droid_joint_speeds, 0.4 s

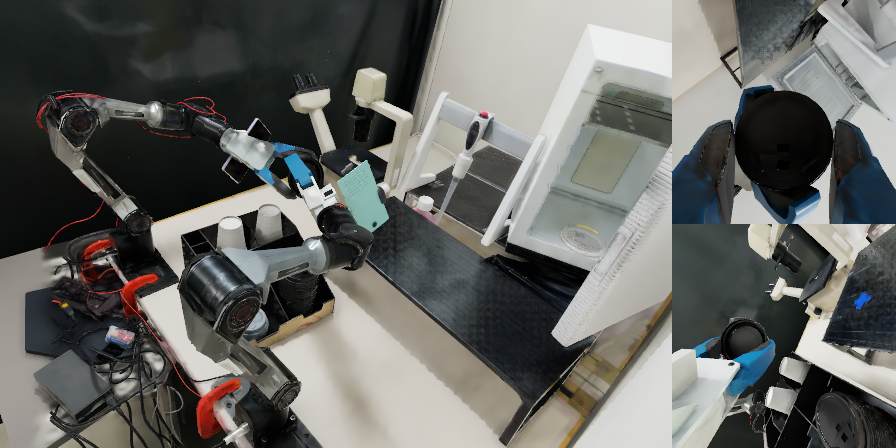R joints 1 63 -42 90 60 95, 278 -15 314, 49 86 -14, 34 -34 -88, 84. L joints 1 67 -42 -88 60 105, 280 0 313, 40 -90 -18, 74 20 64, 83. Camera -299 -654 847, 59 54 -60, 74 -67 12

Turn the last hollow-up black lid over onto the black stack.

[0.00, 0.00, 0.00, 0.00, 0.00, 0.00, 0.26, -0.01, 0.00, -0.01, 0.02, -0.01, 0.00, 0.44]
